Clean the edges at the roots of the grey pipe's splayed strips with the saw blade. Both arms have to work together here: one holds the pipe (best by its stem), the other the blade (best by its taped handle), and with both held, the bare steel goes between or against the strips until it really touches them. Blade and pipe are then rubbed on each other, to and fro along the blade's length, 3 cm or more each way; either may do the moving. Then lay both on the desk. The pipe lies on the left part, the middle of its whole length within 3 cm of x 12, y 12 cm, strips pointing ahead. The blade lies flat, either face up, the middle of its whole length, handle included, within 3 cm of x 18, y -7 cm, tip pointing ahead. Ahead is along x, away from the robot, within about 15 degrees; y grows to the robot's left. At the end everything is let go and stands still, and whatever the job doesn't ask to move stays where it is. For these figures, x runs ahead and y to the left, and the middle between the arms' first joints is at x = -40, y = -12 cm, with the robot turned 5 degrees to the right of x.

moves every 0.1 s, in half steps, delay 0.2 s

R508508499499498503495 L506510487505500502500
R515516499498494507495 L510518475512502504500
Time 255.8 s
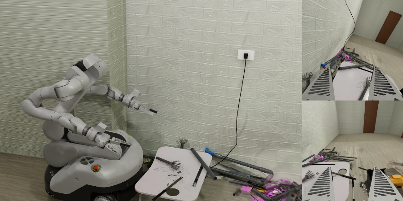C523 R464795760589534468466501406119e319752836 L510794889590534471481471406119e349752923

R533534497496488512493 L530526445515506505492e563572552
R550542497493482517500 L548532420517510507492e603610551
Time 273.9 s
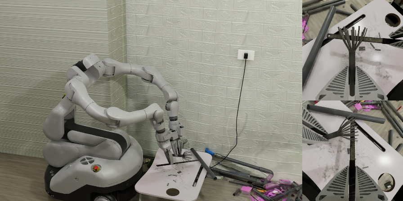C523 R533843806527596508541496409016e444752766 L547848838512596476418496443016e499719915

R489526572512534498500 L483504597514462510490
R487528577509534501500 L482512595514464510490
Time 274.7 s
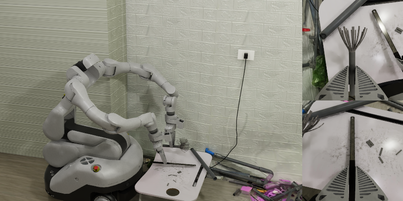C523 R527857831531595503495505400016e440762774 L538851872505600498458500409016e496720928

R515512514495518498500 L485534524506476504490
R514510510497514497500 L488530515505484502490e505496485
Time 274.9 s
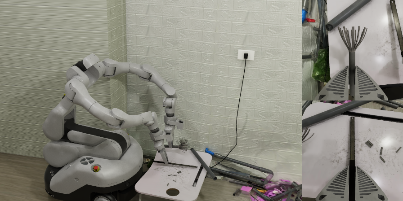C523 R529859833532595498484503401016e445758776 L536854877503600502469503405016e495722929

R504512505498510501500 L492522507504490501490e509488482
R501512502e515482512 L513504493501494496490
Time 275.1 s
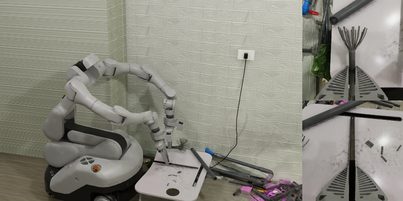C523 R530860834533594494478502402016e447756779 L534858879500600504476504403016e496723929

R500510500e516476503 L510504492
R509500501 L503510497
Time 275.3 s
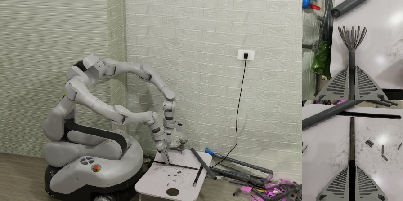C523 R530862834532594493476501403016e448756781 L533860880500600506479506402016e496722927

R507500502 L502510499e507486483
R498504501 L503508503e508480480
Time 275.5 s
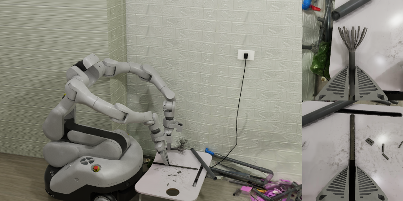C523 R530863834532594493475501403016e449754781 L534860879501600505480505402016e496722926

R497504499e510480499 L516492490
R496504501e510480499 L513494493
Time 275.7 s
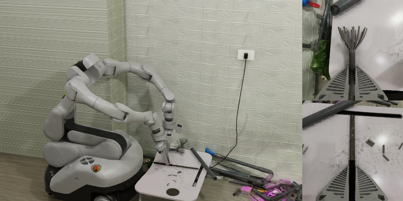C523 R531862834532594493475501403016e450753782 L532862881500600506479506402016e497721925

R508492504 L506500498
hold
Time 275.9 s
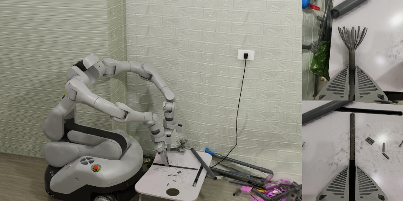C523 R530864834532595492475501403016e450752781 L534861880501600506479506402016e497720924

hold
hold
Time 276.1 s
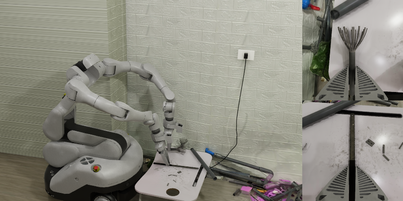C523 R531863834532594492475501403016e451751782 L534861880501600506479506402016e497720924

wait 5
R500500500499500498526 L500500500500500500527
R500500500499500498526 L500500500500500500527
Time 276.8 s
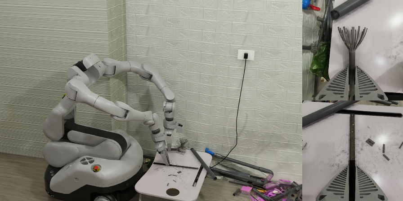C523 R531863835532594493475501403016e451751782 L534861879501600506480506402016e497720924

R501500496498500501516 L500500500500500500523
R502500495
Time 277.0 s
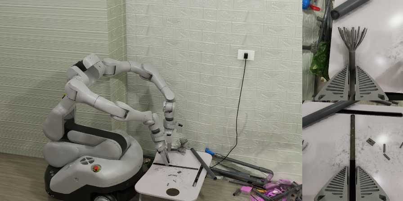C523 R530863835532594493475501403032e451751782 L534861879501600505480506402029e497720924

hold
hold
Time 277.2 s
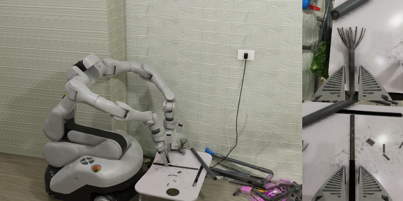C523 R531863835532594492475501403041e451751782 L534861879501600505480506402042e497720924

hold
R500488500 L500488500
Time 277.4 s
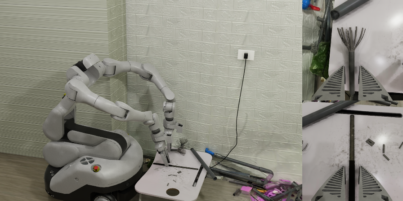C523 R531863834532594492475500403041e451751782 L534861879501600505480506402042e497719924

R500476500 L500476500
R501448502502500499508 L499448503500500500508
R503424503502500499508e522436473 L499426503500500500508
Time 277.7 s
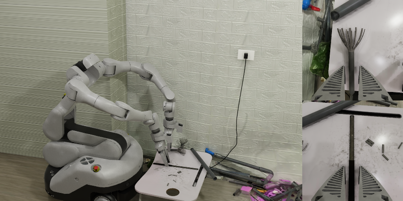C523 R530862834532594492475500403041e451750781 L534860879501600505480506402042e497719925

R508416499501502497510e525426474 L503418501498500501509e495438517
R517410494499500496507 L504418499498500501506e495434510
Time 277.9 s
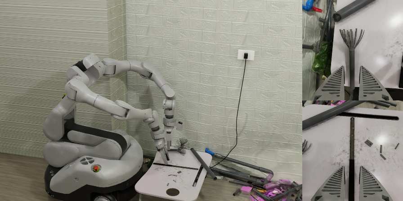C523 R529857835531595492476500403046e452747779 L534855880501600506480506402047e497716926

R509438495499500498505 L513432493499502496505
R507460502 L508458497
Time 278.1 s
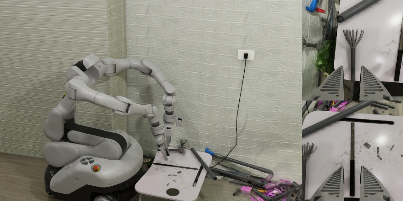C523 R530849835532595492475500403052e454740777 L533847880500600505480505402052e496710928

R503482501e508470499 L499484503
R503492503e507474502 L499496503e502486493
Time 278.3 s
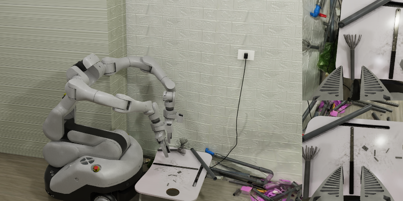C523 R530843834532594492476500403054e455736776 L534841879501600505480505402055e496706929

R507492502 L495500504e501488491
R503496503 L504494494
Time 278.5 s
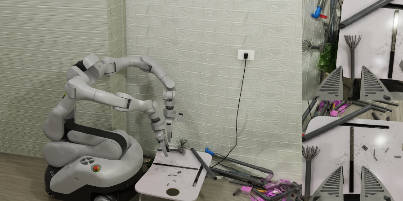C523 R530842834532594492475500403054e456734775 L534840880501600505480505402055e496705929

L501496496
hold
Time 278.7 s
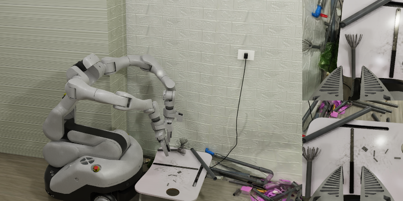C523 R531842834532594492476500403054e456733775 L534840880501600505479506402055e496704928

hold
hold
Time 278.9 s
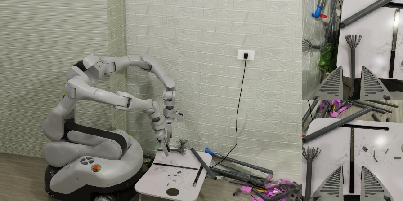C523 R531842834532594492476500403054e456733775 L534840880501600505479505402055e496704928

hold
hold
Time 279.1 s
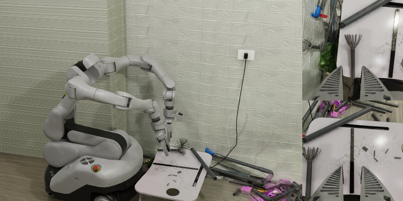C523 R531842834532594492476500403054e456733775 L534840880501600505479505402055e496704928

hold
hold
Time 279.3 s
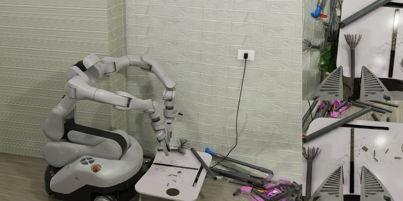C523 R531842834532594492476500403054e456733775 L534840879501600505479505402055e496704928

hold
hold
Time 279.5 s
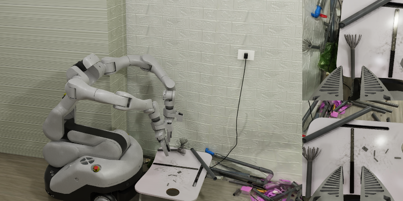C523 R531842834532594492475500403054e456733775 L534840879501600505479505402055e496704928

hold
hold
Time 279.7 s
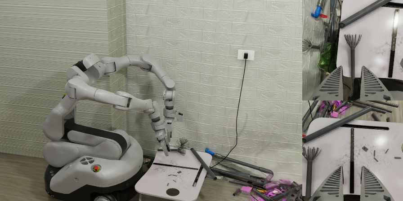C523 R531842834532594492475500403054e456733775 L534840879501600505479505402055e496704928

hold
hold
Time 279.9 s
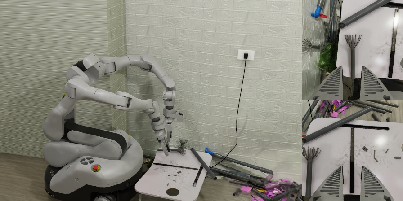C523 R531842834532594492475500403054e456733775 L534840879501600505479505402055e496704928

done
